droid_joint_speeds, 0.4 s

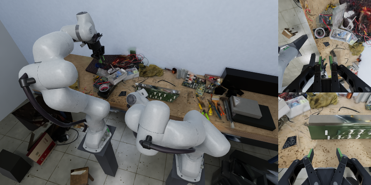R joints -47 -55 116 -140 25 177 61, 370 108 85, 73 1 -69, 2 -100 1, 79. L joints -5 -34 19 -134 3 106 -67, 390 431 389, 11 -11 -99, 98 -18 12, 27. Camera -450 -107 1014, 67 19 -72, 27 -96 0

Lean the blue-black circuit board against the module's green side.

[-0.26, 0.20, 0.07, 0.41, 0.05, -0.45, -0.27, 0.09, 0.05, 0.11, 0.17, 0.18, 0.05, -0.11, 0.21, 0.70]
